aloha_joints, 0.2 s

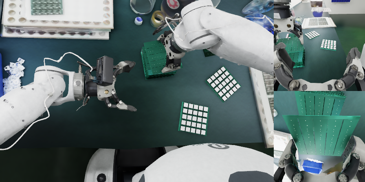R joints -7 -72 3 -84 155 37 -77, 430 -6 138, 8 11 -99, -96 -25 -10, 108. L joints 47 -26 -17 -99 63 -42 44, 299 102 219, 0 -100 1, -100 0 0, 120. Camera 139 193 859, 22 -14 -97, -3 -99 13
[0.828, -0.451, -0.302, -1.725, 1.097, -0.732, 0.776, 1.00, -0.122, -1.251, 0.046, -1.464, 2.707, 0.653, -1.341, 0.90]

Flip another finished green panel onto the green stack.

[0.829, -0.435, -0.302, -1.716, 1.109, -0.741, 0.794, 1.00, -0.108, -1.409, 0.011, -1.203, 2.800, 0.664, -1.424, 0.76]
